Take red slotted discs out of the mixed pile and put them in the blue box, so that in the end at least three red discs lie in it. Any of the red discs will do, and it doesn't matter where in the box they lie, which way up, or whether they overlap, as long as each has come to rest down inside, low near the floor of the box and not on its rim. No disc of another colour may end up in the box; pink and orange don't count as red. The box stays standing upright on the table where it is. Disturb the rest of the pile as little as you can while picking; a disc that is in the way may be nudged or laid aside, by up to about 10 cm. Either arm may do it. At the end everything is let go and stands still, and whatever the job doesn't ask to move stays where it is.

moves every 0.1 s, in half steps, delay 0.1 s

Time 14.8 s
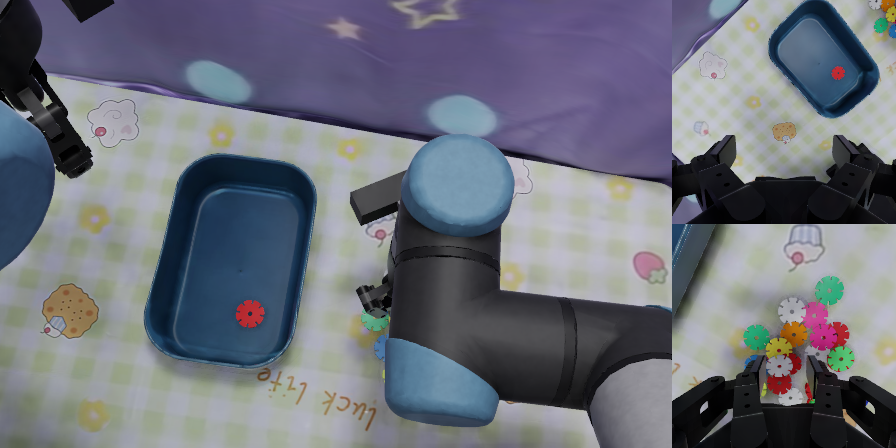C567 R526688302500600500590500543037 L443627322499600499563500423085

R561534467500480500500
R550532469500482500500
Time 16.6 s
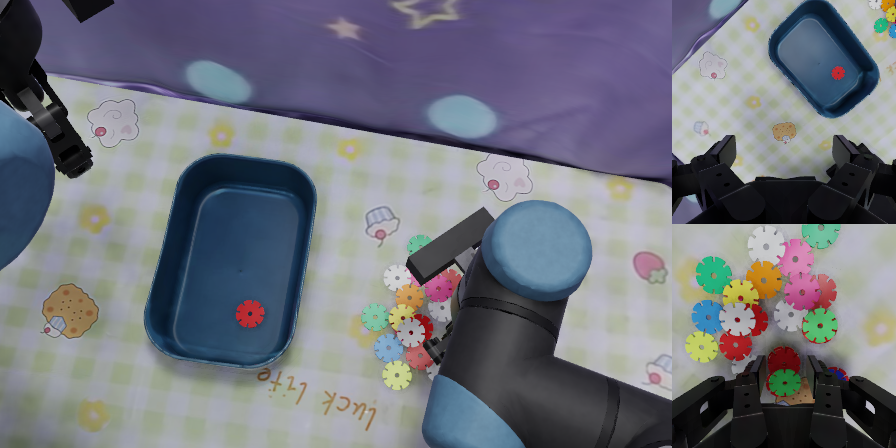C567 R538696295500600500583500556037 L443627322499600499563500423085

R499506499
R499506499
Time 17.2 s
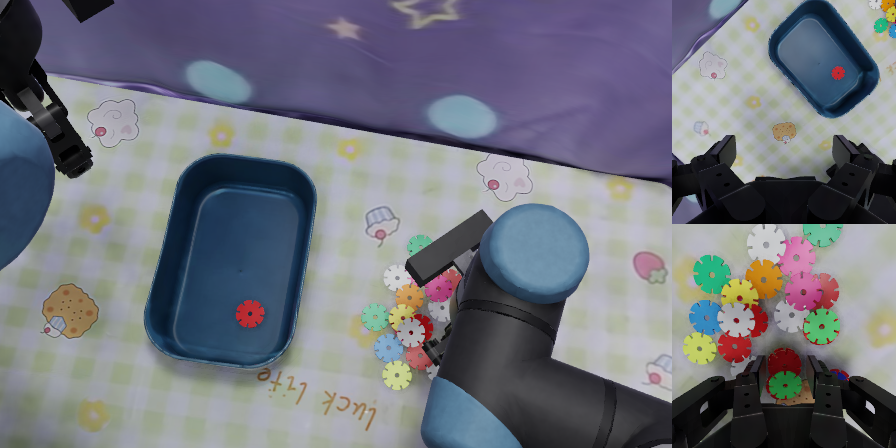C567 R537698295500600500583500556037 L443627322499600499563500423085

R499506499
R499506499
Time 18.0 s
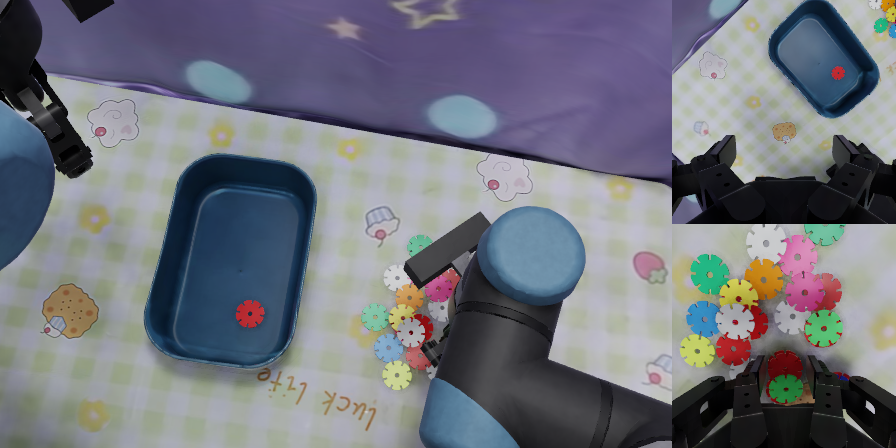C567 R537699295500600500583500556037 L443627322499600499563500423085

hold
hold
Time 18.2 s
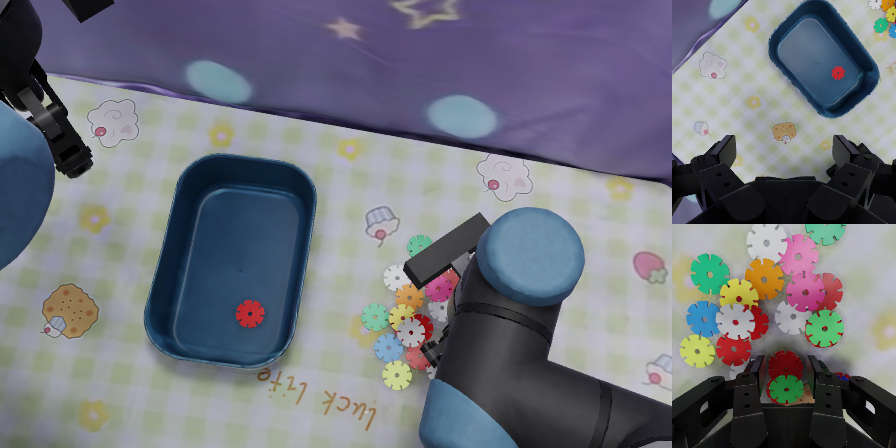C567 R537699294500600500583500556037 L443627322499600499563500423085

hold
R500500500500500500493
R500500500500500500493
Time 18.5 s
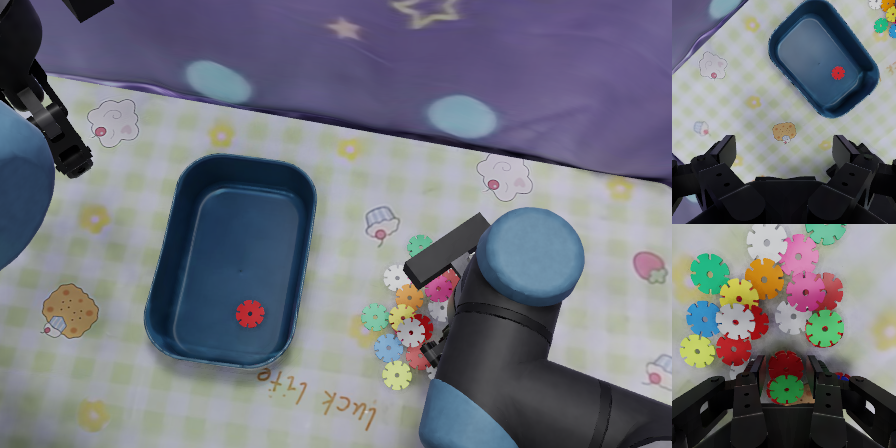C567 R537699294500600500583500556037 L443627322499600499563500423085

R500500500500500500493
hold
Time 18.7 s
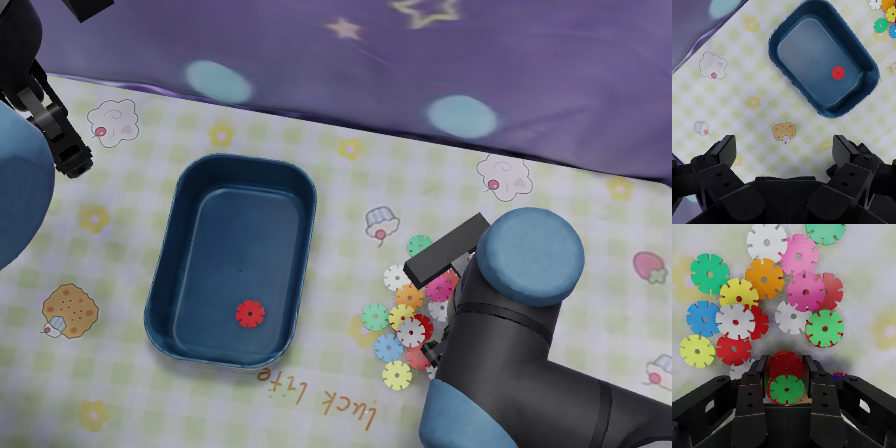C567 R537699294500600500583500556030 L443627322499600499563500423085

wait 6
R500496503
R498492504
R495484507
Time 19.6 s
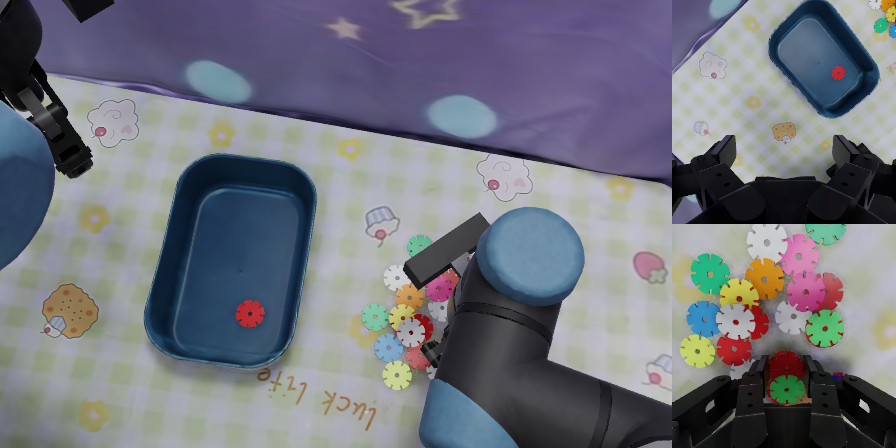C567 R537699295500600500583500556030 L443627322499600499563500423085

R495480507
R497470508
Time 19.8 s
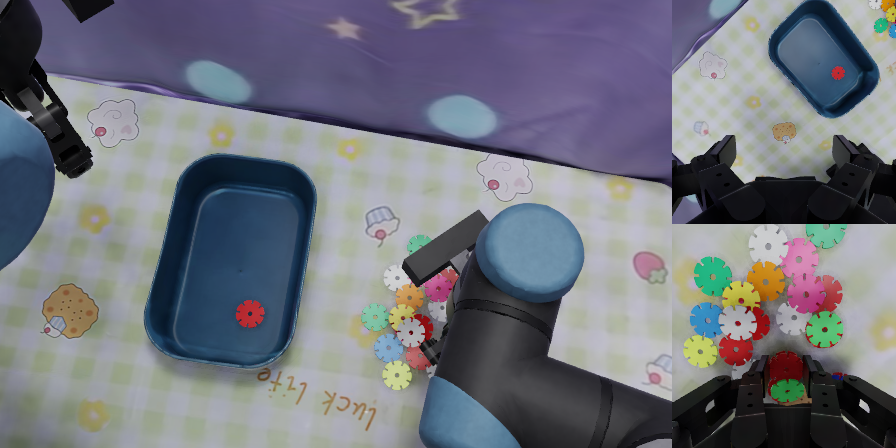C567 R536697295500600500583500556030 L443627322499600499563500423085

R498464507
R500472506
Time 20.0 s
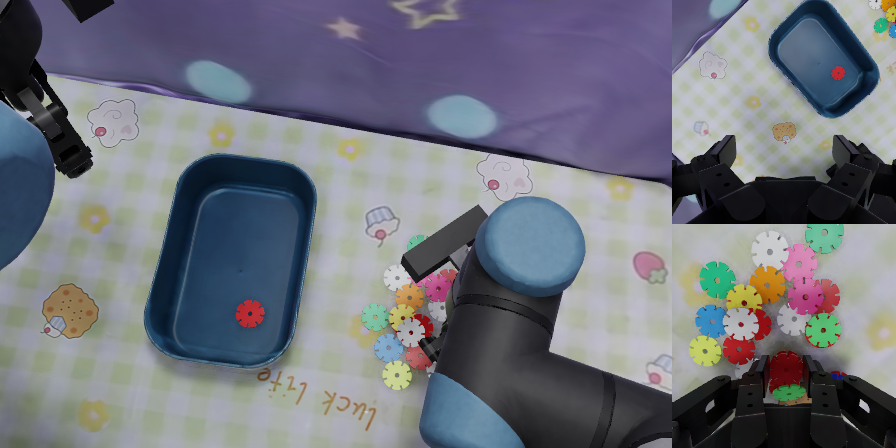C567 R536695295500600500583500556030 L443627322499600499563500423085

R500486503
hold
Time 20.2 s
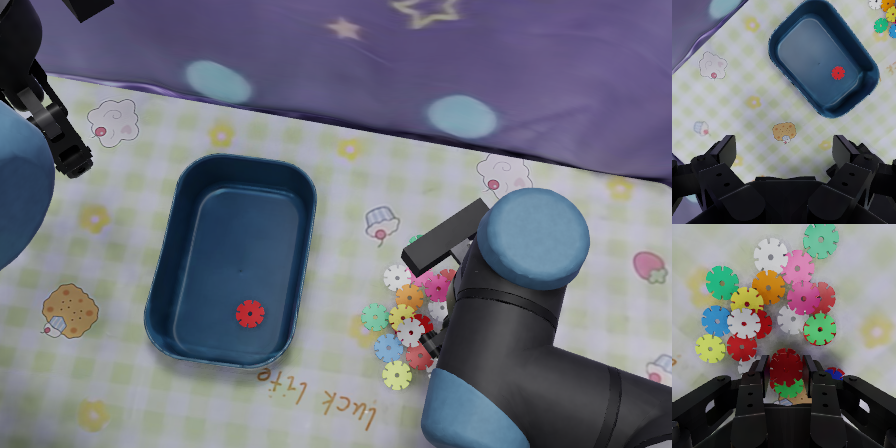C567 R536693296500600500583500556030 L443627322499600499563500423085

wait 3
R493494507
R469484519
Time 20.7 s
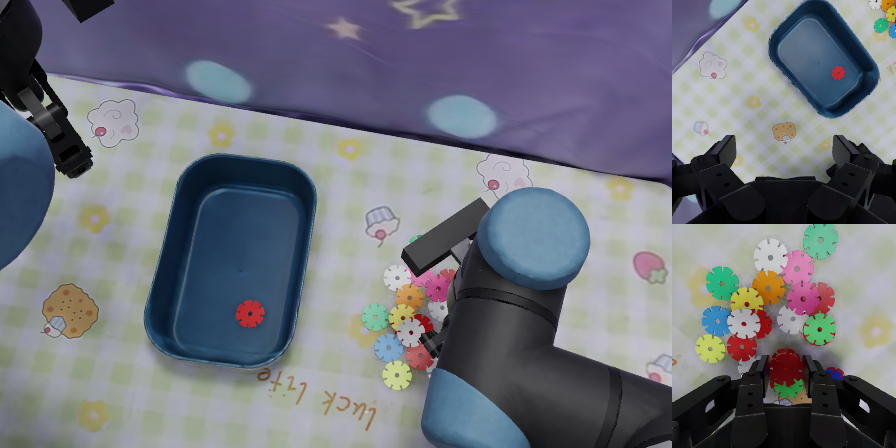C567 R536693296500600500583500556030 L443627322499600499563500423085

R434470534
R398456542
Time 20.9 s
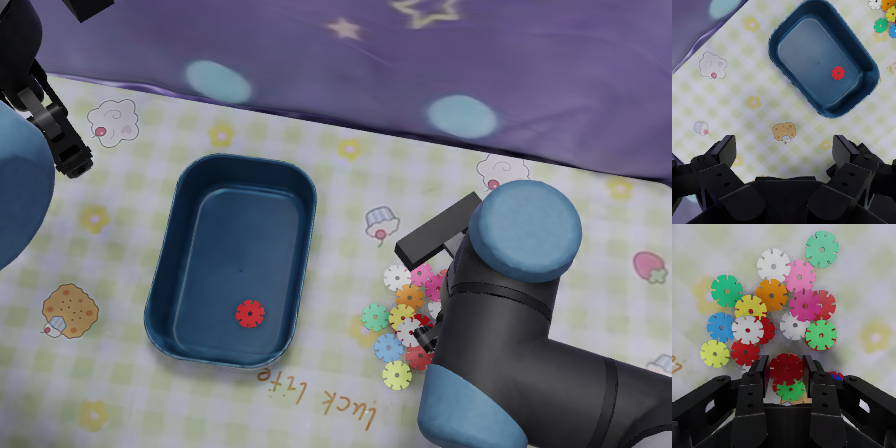C567 R531690299500600500583500556030 L443627322499600499563500423085

R367446540
R347440532
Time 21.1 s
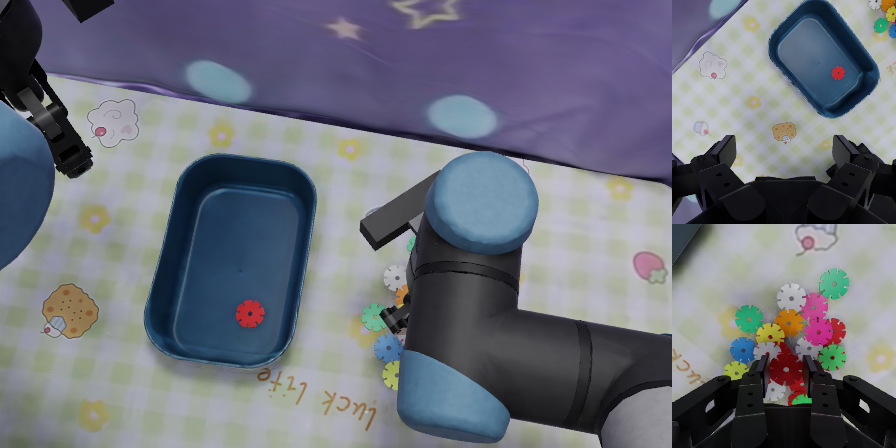C567 R520686302500600500583500556030 L443627322499600499563500423085

R336440517
R343446501
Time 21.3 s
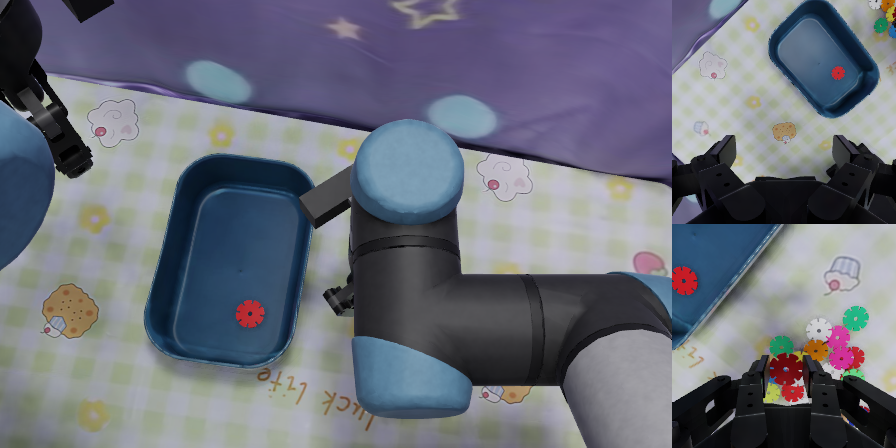C567 R505680305500600500583500556030 L443627322499600499563500423085

R369456488
R414472488
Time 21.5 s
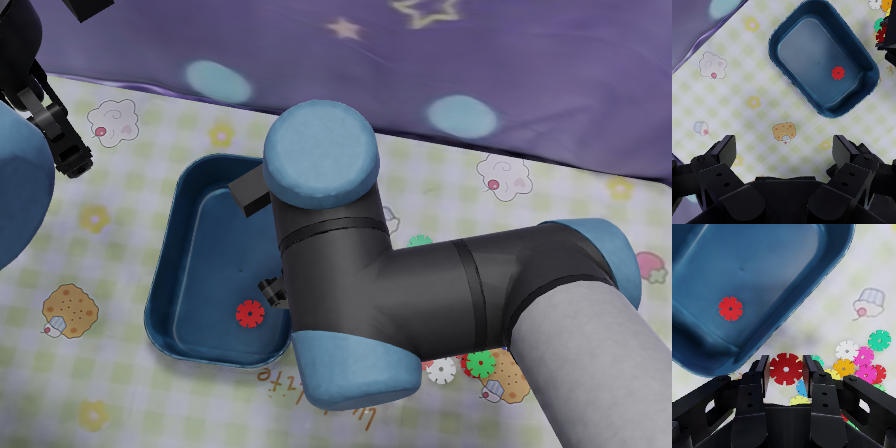C567 R492676304500600500583500556030 L443627322499600499563500423085

R462488494
R492498500
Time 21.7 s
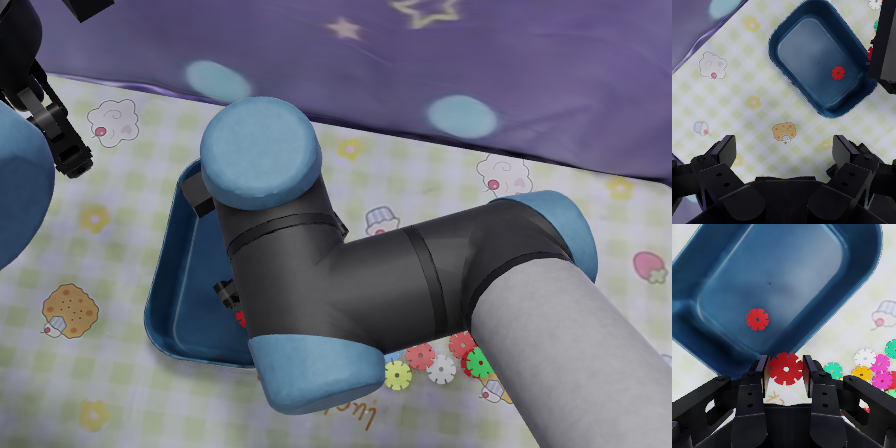C567 R487674303500600500583500556030 L443627322499600499563500423085

hold
hold
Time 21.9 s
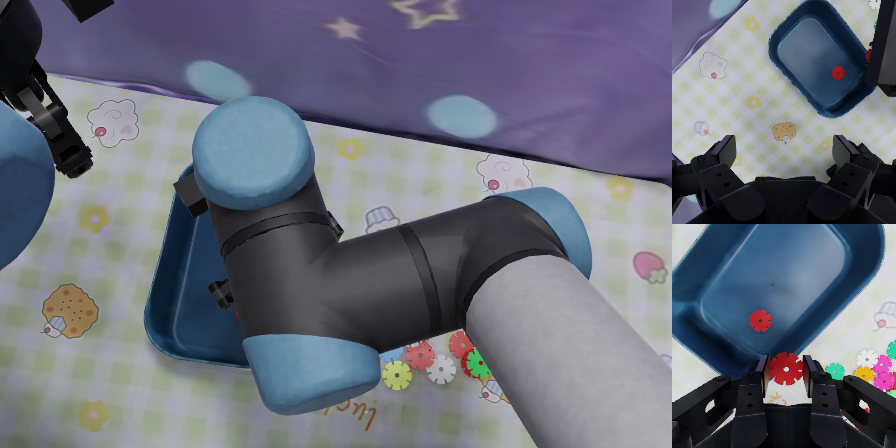C567 R487674303500600500583500556030 L443627322499600499563500423085

hold
R487512506
R457542514
R419582524
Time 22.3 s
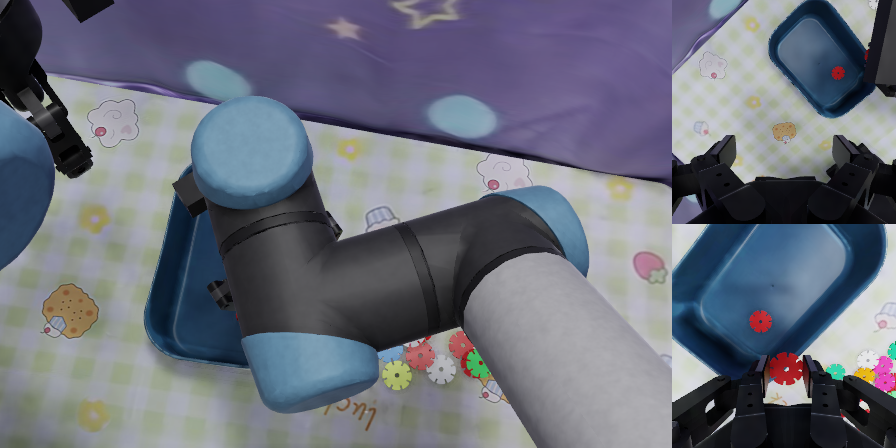C567 R485676304500600500583500556030 L443627322499600499563500423085

R394612519
R396616510
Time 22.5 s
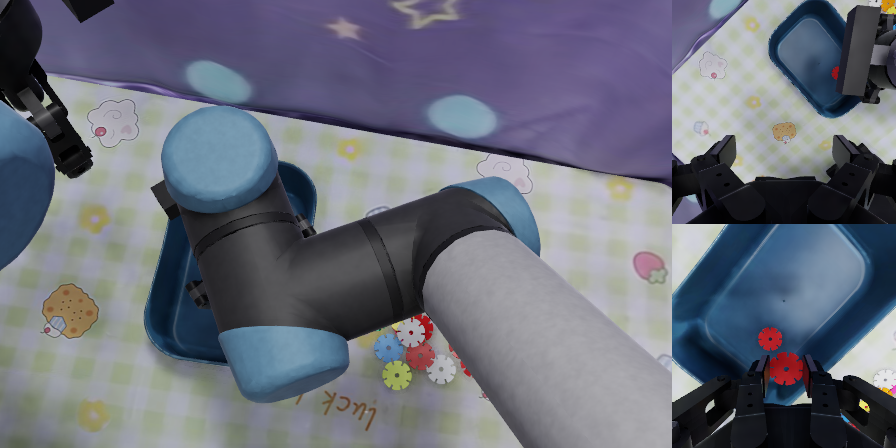C567 R476686306500600500583500556030 L443627322499600499563500423085

R425588500
R463544498
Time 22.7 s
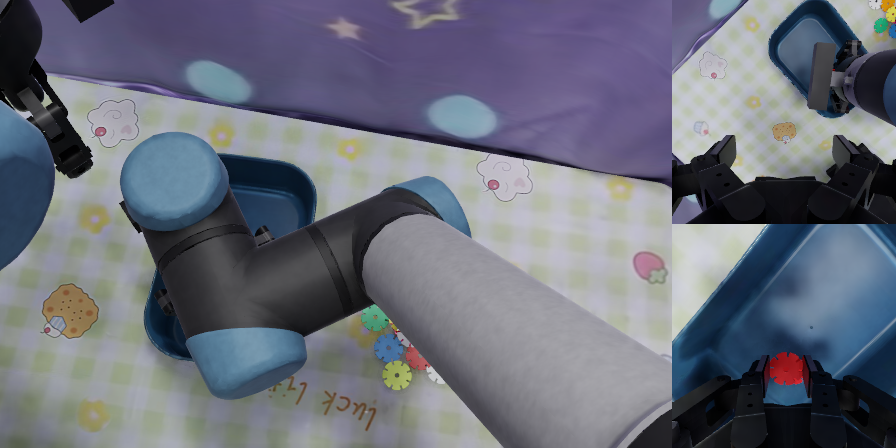C567 R468696306500600500583500556030 L443627322499600499563500423085

R489510499
hold
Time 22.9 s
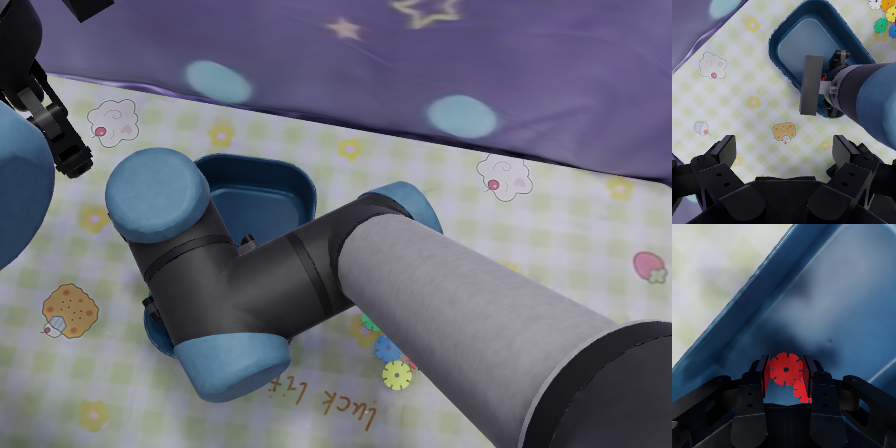C567 R467697306500600500583500556030 L443627322499600499563500423085

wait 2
R500498500500500500507
R500498500500500500507
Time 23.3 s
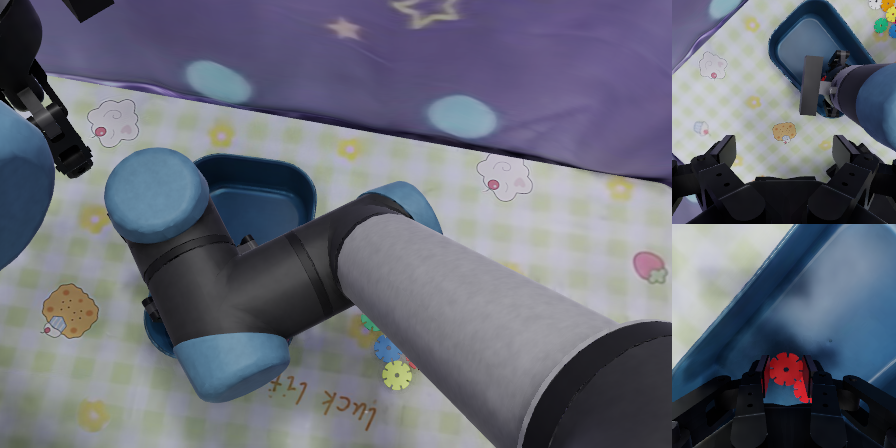C567 R466697306500600500583500556030 L443627322499600499563500423085

R500500500500500500507
hold
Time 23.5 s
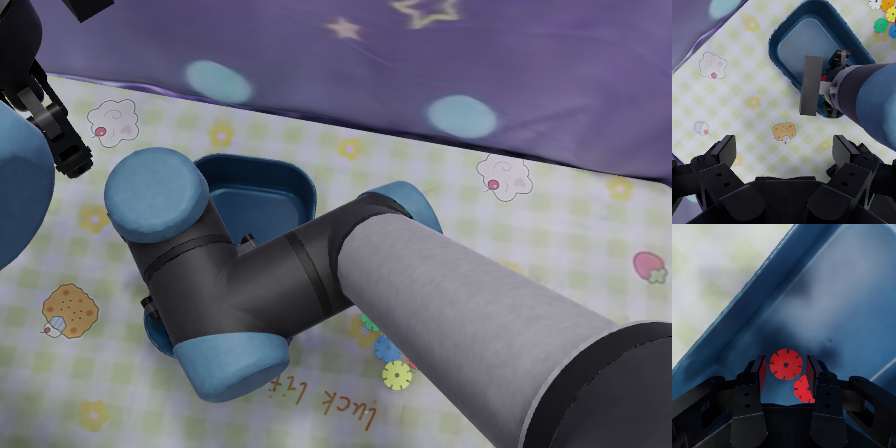C567 R466697306500600500583500556037 L443627322499600499563500423085

hold
hold
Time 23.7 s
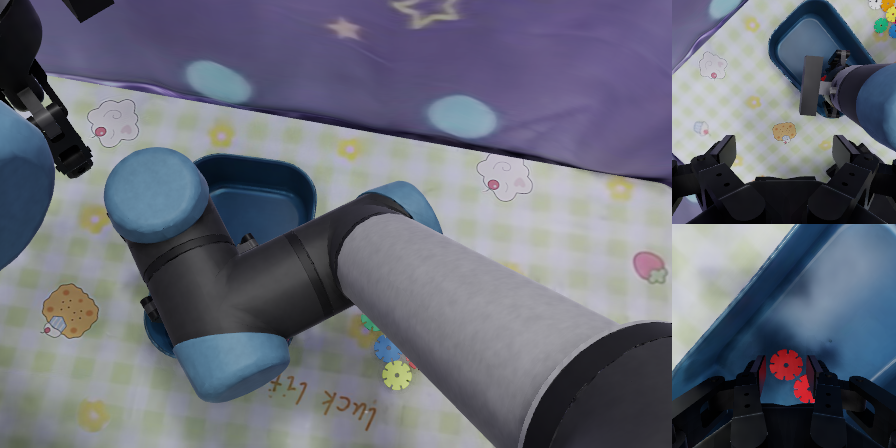C567 R466697306500600500583500556037 L443627322499600499563500423085

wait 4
R527462497
R554426495
R576396492
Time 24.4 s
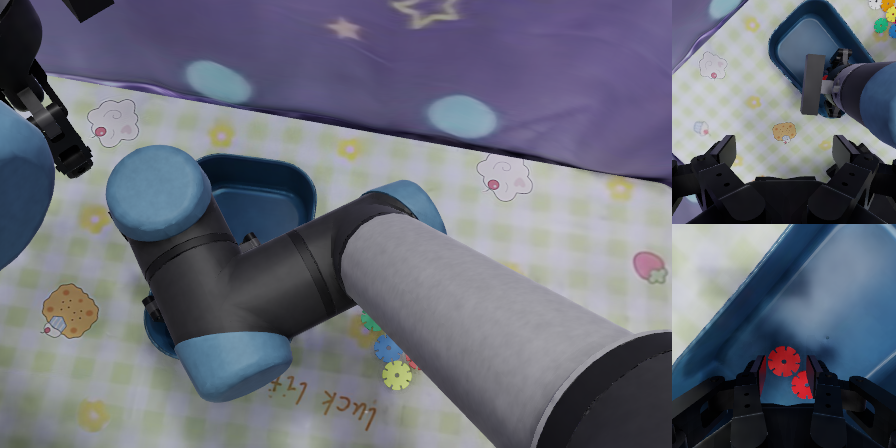C567 R471691306500600500583500556037 L443627322499600499563500423085

R577398490
R577398490
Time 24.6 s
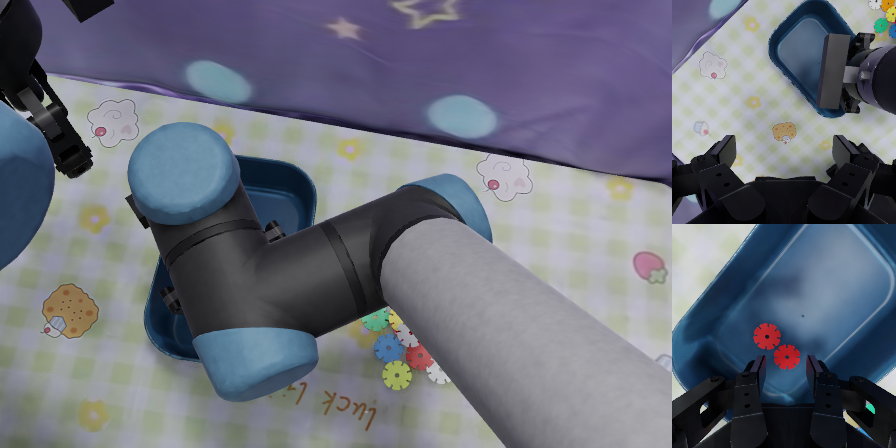C567 R477682305500600500583500556037 L443627322499600499563500423085

R577398490
R550436493
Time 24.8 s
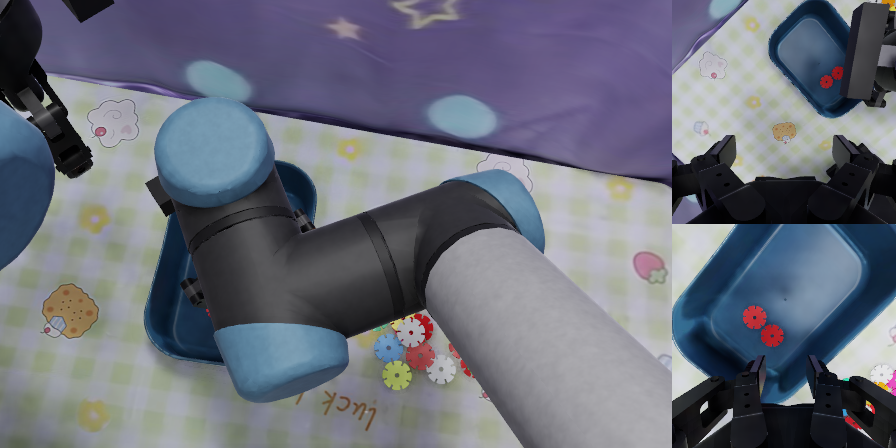C567 R484673304500600500583500556037 L443627322499600499563500423085

R521472497
hold
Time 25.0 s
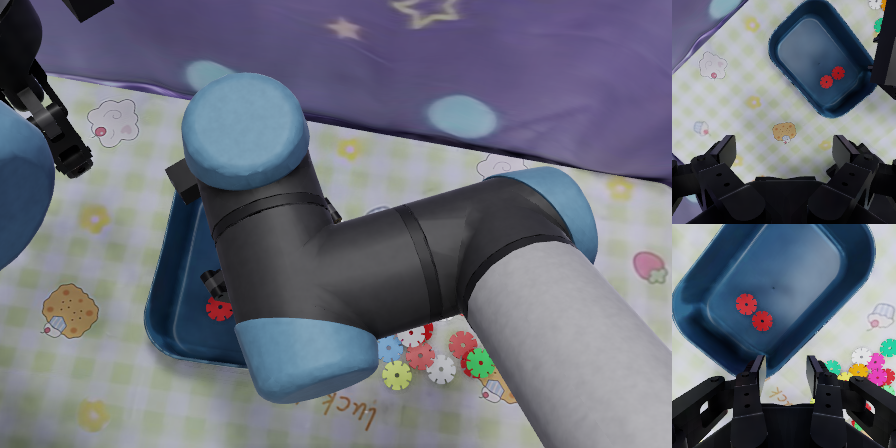C567 R487669304500600500583500556037 L443627322499600499563500423085

hold
R514508504500504500500
R549524510500510500500
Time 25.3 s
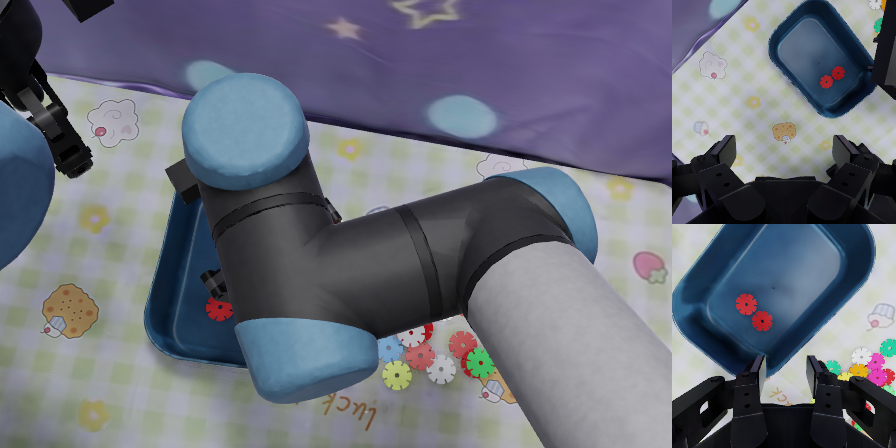C567 R487669304500600500583500556037 L443627322499600499563500423085

R598548514500520500500
R641570508500528500500
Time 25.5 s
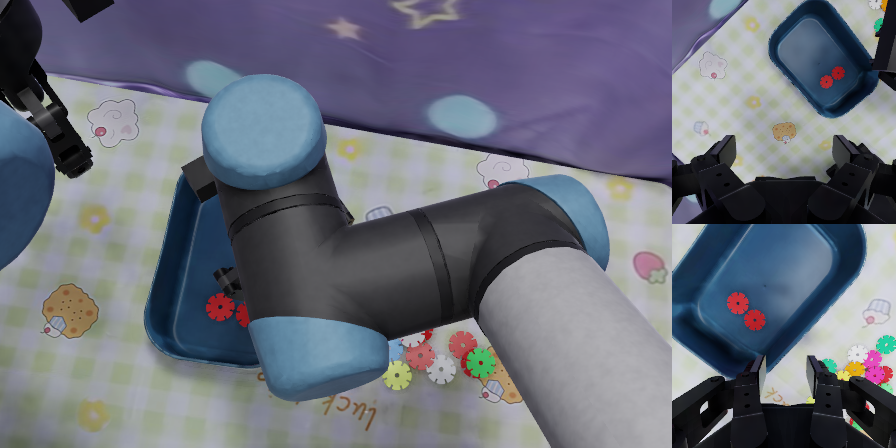C567 R494673305500600500586500552037 L443627322499600499563500423085

R665584495500536500500
R669586476500538500500
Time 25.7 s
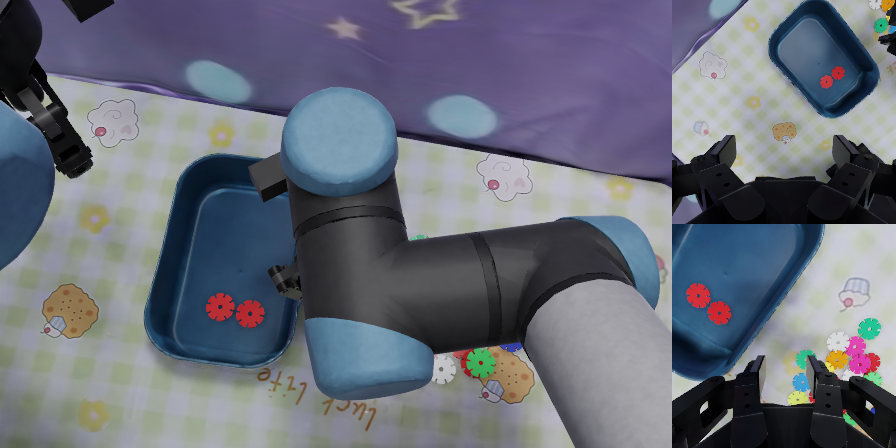C567 R509680305500600500591500542037 L443627322499600499563500423085

R655582458500538500500
R629572447500534500500
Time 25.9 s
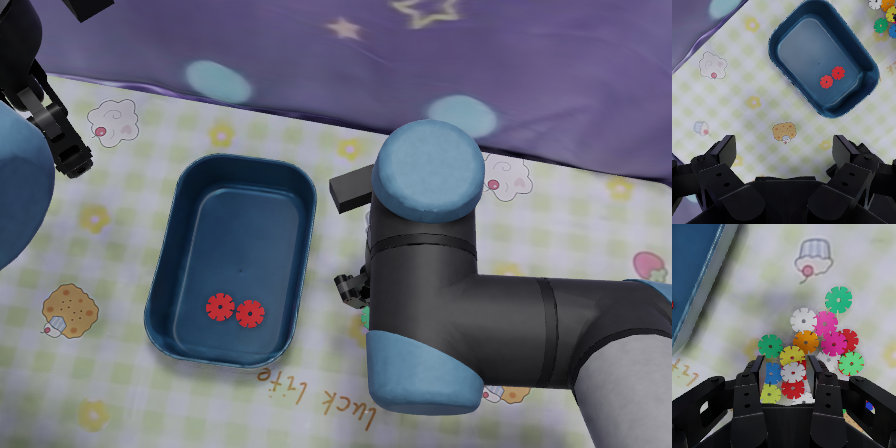C567 R524688302500600500595500531037 L443627322499600499563500423085

R595556450500528500500
R556534464500518500500
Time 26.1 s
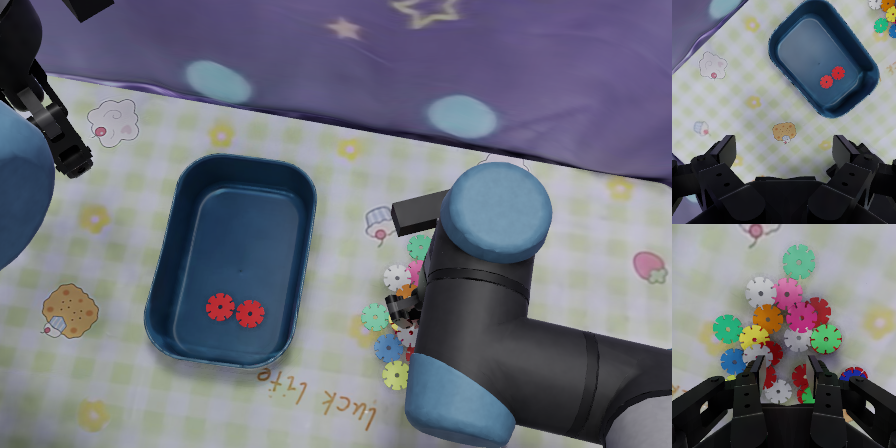C567 R534694297500600500598500521037 L443627322499600499563500423085

R525516483500508500500
R506504495
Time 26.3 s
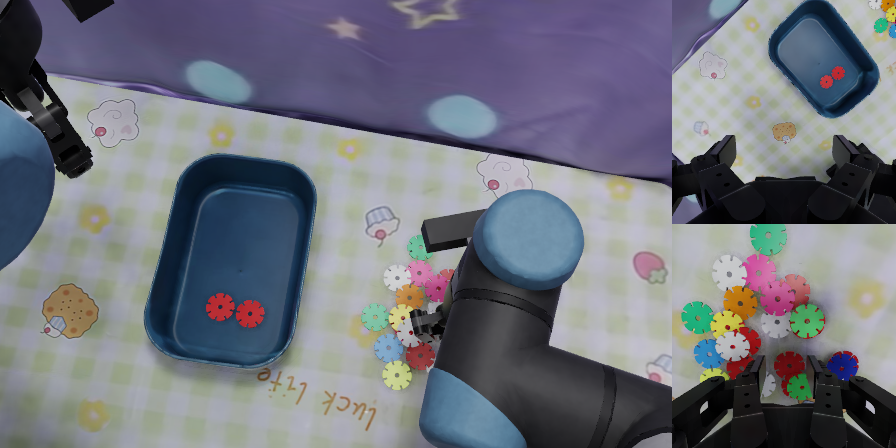C567 R537695295500600500598500518037 L443627322499600499563500423085

hold
hold
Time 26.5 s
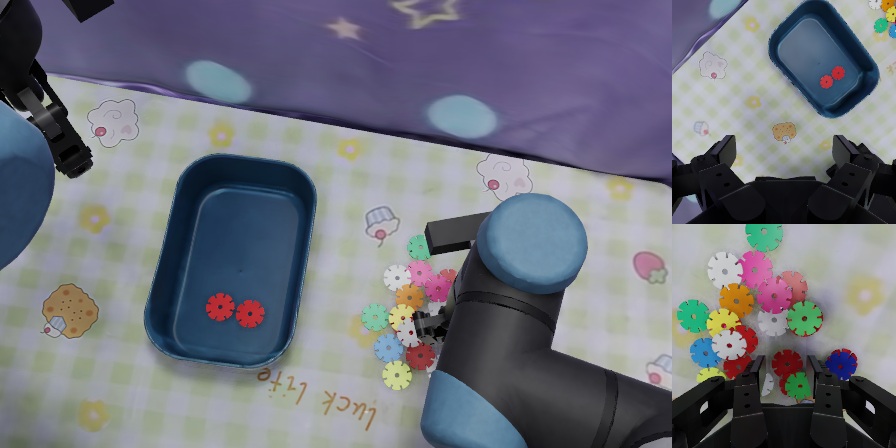C567 R537695295500600500598500518037 L443627322499600499563500423085

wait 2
R500502500
R501504499
R501506499
R501506499
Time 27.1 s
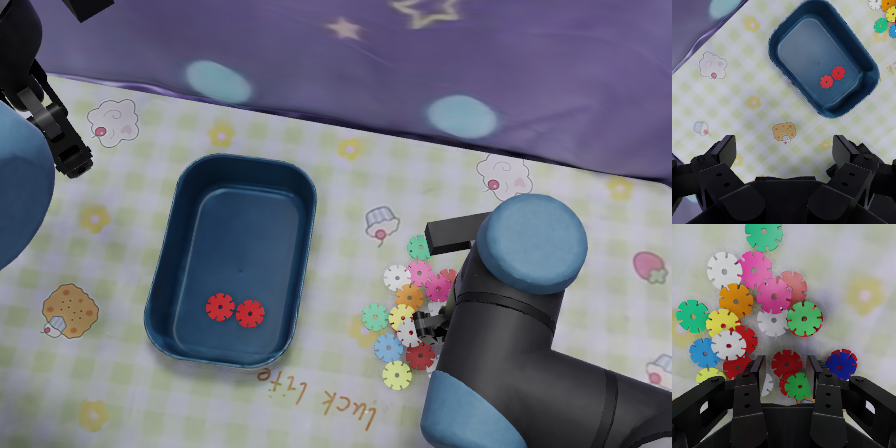C567 R537696295500600500598500518037 L443627322499600499563500423085

R500506500
R500506500
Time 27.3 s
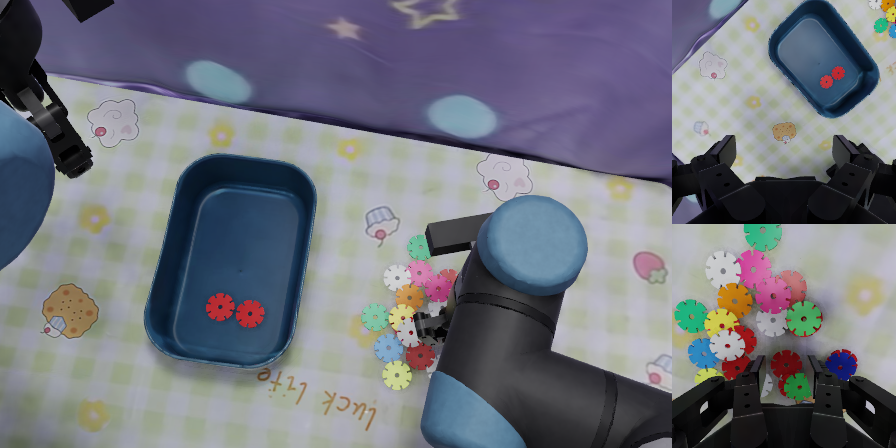C567 R537696295500600500598500518037 L443627322499600499563500423085

R500506500
R500506500
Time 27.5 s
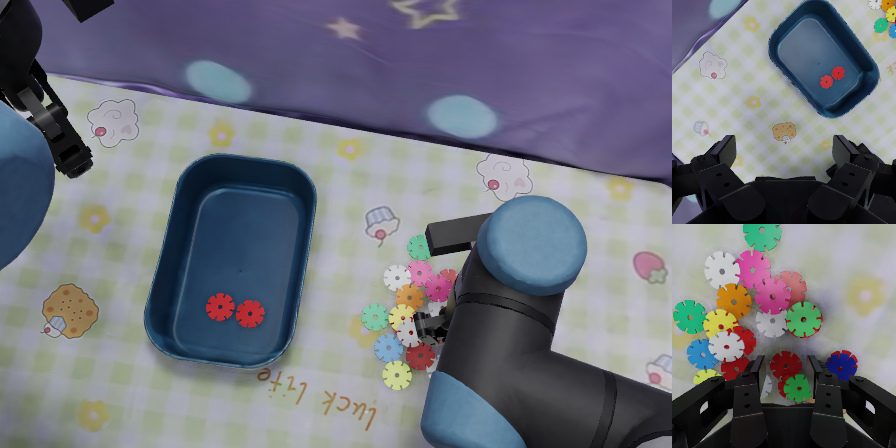C567 R537697296500600500598500518037 L443627322499600499563500423085

R500506500
R500508497
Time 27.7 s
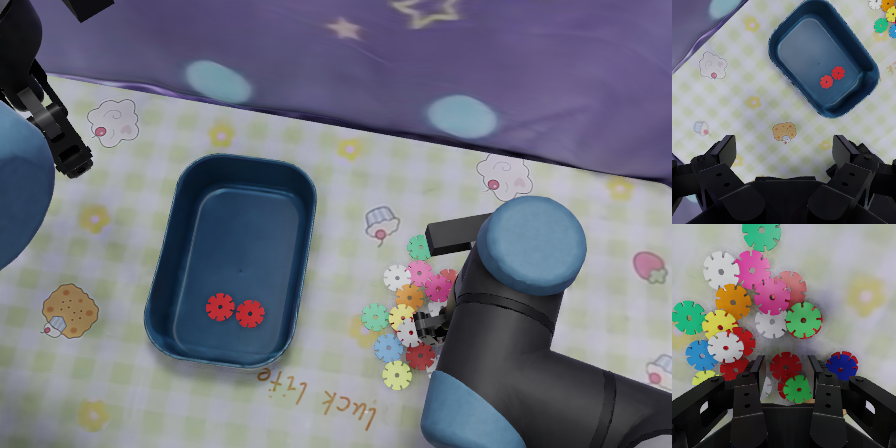C567 R537697296500600500598500518037 L443627322499600499563500423085

R500508497
R500506497
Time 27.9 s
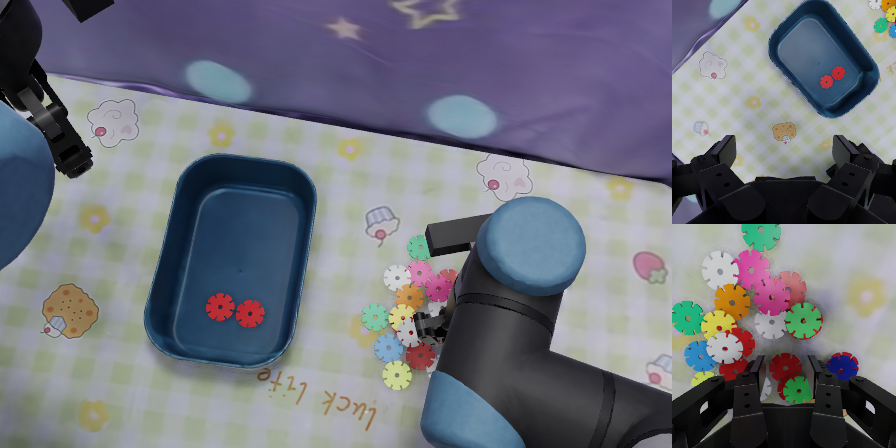C567 R537698295500600500598500518037 L443627322499600499563500423085

R500506500
R500506500
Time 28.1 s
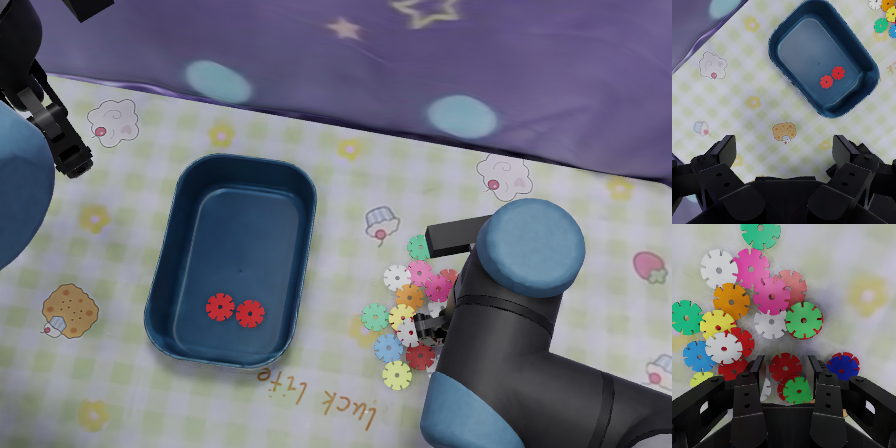C567 R537698296500600500598500518037 L443627322499600499563500423085

R499506499
R499506499
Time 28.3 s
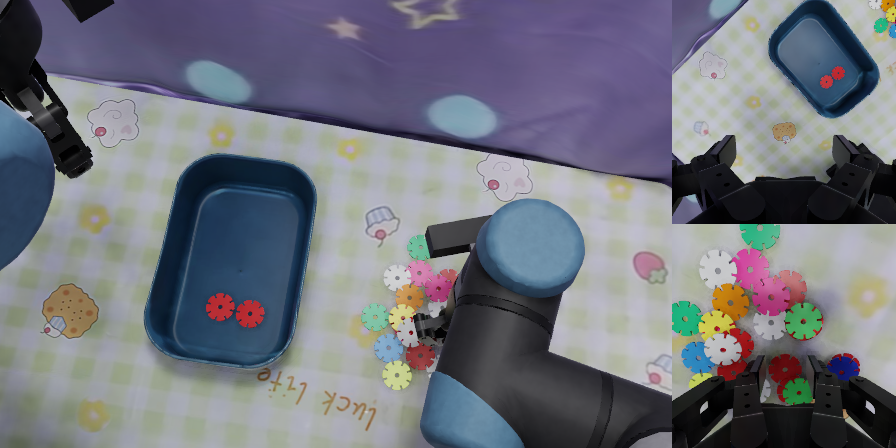C567 R537698296500600500598500518037 L443627322499600499563500423085

R499506499
R499506499
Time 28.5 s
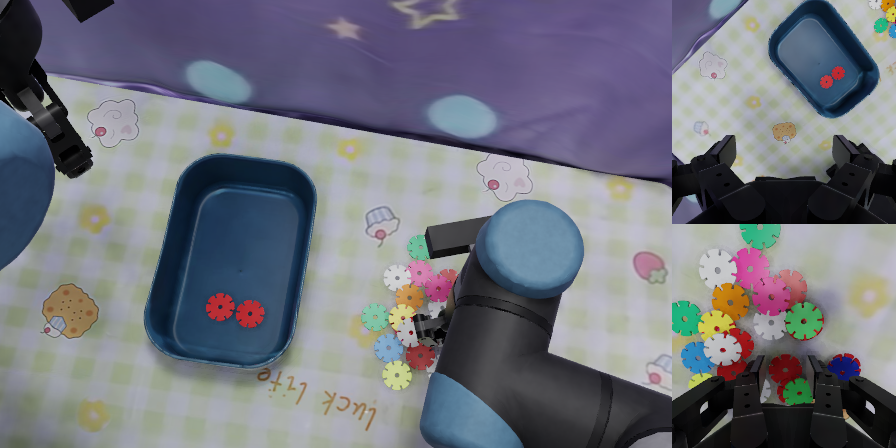C567 R537699296500600500598500518037 L443627322499600499563500423085

R499504499
R499504499
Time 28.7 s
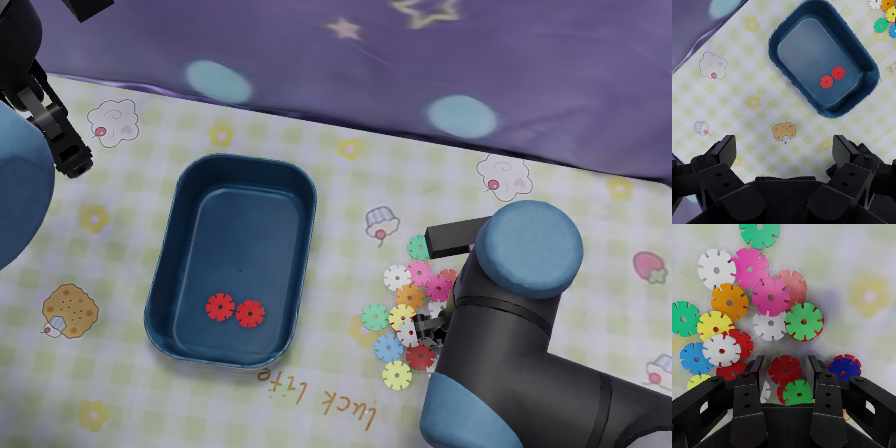C567 R537699296500600500598500518037 L443627322499600499563500423085

R499504499
R499506499
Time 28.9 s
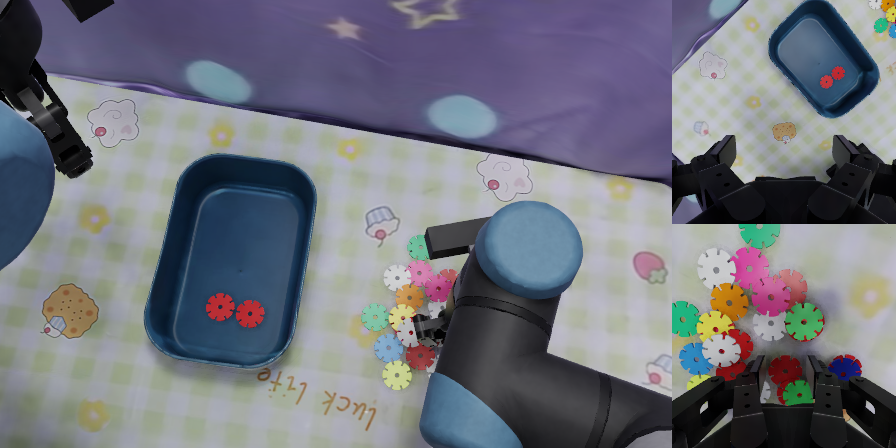C567 R537699296500600500598500518037 L443627322499600499563500423085

R499506499
hold
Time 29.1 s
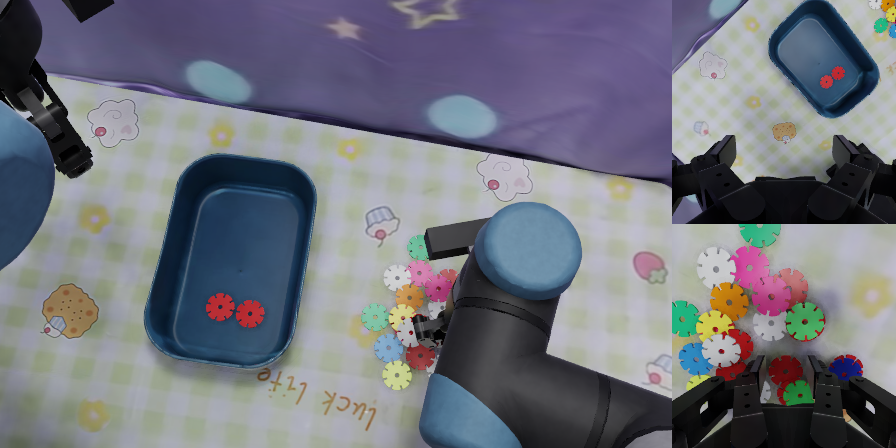C567 R537700296500600500598500518037 L443627322499600499563500423085

hold
hold
